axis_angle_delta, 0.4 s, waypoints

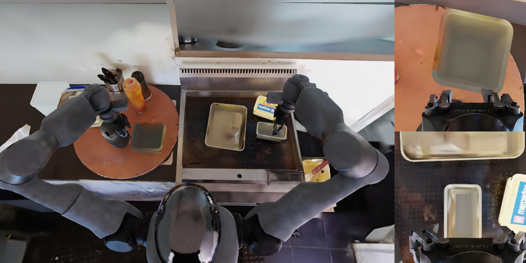R 470 -364 201, 0 1 -100, 98 -17 0, 94. L 436 325 183, 1 -15 -99, -98 -19 2, 53. Camera -24 -28 1182, 43 3 -90, 2 -100 -2

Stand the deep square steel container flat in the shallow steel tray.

right position: 0.0 0.0 0.0; rotation: 0.89 -0.39 -0.23 0.1; gripper: 9.3
left position: -6.7 -5.1 -1.1; rotation: -0.80 -0.34 -0.49 25.4; gripper: 4.6
